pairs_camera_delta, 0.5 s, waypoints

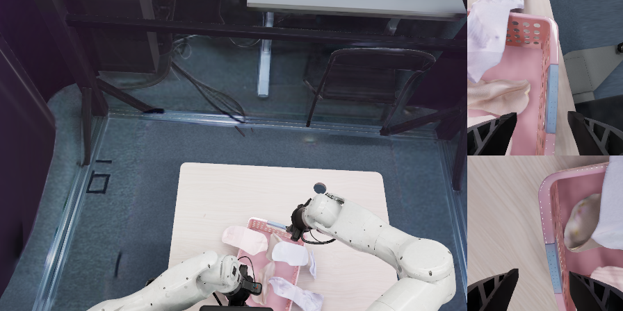R 188 222 1327, -28 26 92, -46 81 -37, 42. L 46 440 1204, 37 59 71, -24 80 -54, 43. Camera 1398, 2 -48 -88

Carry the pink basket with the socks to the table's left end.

R: position x=-5 y=-5 z=+7 rotation rx=-0.9 ry=-5.3 rz=-8.3 grip=-1 | L: position x=+13 y=+5 z=+5 rotation rx=-0.1 ry=+0.4 rz=+3.2 grip=-1
